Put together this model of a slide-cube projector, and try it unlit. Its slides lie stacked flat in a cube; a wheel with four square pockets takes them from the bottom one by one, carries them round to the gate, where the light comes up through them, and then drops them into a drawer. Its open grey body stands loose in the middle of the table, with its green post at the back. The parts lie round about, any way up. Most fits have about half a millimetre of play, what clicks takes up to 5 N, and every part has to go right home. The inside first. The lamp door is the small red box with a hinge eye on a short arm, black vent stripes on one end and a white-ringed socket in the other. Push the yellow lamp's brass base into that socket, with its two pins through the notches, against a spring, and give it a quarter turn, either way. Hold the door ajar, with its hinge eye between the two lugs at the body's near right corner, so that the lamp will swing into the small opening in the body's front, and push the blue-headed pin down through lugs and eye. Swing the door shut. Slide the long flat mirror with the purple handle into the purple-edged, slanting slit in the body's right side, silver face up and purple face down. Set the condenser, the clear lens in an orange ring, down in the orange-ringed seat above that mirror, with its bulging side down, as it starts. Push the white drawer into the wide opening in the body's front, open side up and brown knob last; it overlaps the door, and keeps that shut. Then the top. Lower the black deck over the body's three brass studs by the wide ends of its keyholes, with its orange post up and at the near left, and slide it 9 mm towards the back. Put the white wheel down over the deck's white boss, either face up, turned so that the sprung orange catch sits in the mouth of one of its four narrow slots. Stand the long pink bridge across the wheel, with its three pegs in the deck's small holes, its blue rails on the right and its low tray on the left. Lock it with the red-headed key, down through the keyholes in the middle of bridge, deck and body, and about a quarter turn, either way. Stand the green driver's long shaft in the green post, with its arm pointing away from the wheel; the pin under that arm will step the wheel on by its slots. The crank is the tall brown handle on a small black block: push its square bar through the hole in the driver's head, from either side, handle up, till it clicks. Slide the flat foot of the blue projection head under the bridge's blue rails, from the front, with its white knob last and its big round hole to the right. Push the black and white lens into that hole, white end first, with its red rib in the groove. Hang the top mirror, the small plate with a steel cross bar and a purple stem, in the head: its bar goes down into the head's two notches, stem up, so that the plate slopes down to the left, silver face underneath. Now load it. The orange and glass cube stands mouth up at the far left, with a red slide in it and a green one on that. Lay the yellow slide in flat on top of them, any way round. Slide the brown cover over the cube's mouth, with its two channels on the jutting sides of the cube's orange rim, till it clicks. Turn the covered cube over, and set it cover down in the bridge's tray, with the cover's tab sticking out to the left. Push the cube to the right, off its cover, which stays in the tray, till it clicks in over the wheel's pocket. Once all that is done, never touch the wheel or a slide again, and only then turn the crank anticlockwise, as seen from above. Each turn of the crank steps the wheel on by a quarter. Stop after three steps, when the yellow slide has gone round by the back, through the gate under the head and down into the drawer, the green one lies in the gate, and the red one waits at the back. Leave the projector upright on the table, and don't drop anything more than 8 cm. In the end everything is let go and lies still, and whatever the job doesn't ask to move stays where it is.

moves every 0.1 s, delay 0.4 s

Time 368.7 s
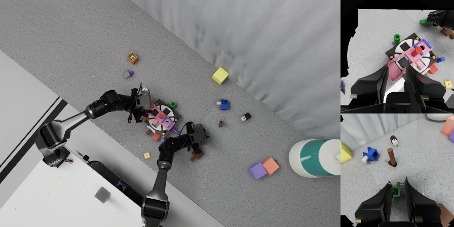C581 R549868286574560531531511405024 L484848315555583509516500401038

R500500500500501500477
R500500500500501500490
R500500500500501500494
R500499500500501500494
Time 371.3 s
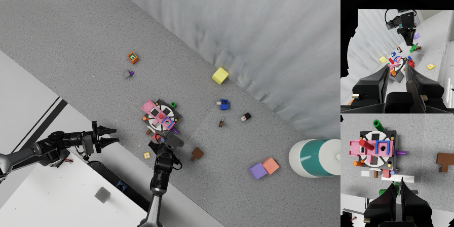C581 R496849271493592539586525456008 L447835275600500502501561420035

R446472511533479519494 L513507506492498500500
R461473513529488517494 L508506507493498501500
R472475515524494515494 L506506506493499502500
R485480516516500513494 L505507506494499502500
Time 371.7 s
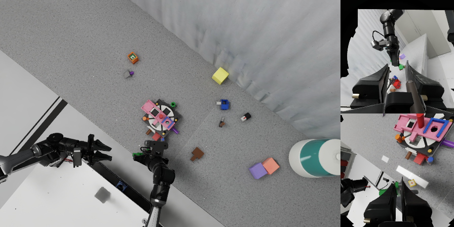C581 R474844267457577547588547502008 L446832261597487480492562422035

R492484517510503511494 L505507506494499502500
R496487517506505510494 L504505505495499501500
R497488516505506510494 L502503503496500500500
R497488516504506511494
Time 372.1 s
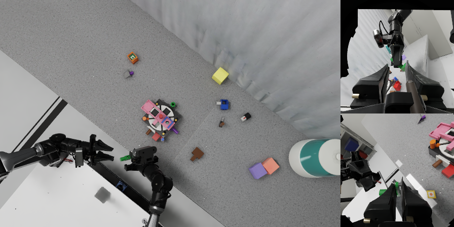C581 R464839266443562554581550529008 L447832261597487481493561421035

R497488516504506511494
R496489514503505510494
R495492510502504509494
R495494506501503507494
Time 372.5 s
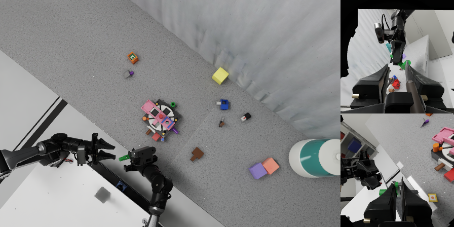C581 R464839267442560555581550530007 L448833263597487482493558419035

R496495504501501505494
R497496502501500503494
R498498500
R499498499
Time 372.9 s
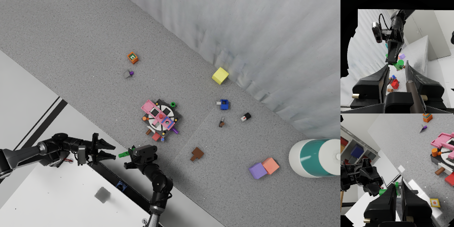C581 R464837270442555559579554528007 L448834263598487482492557418035

hold
hold
L506500499
L511500498
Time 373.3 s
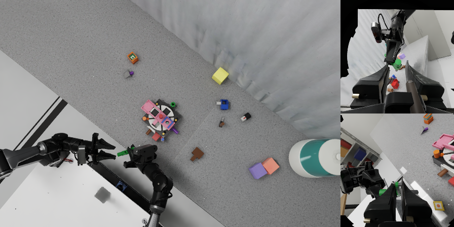C581 R463836271440553560578556528007 L448834263598487482492557418035

L515498498
L518495499
L517495500
L515493499502499498500
L512493499502499498500
L510493498502499498500
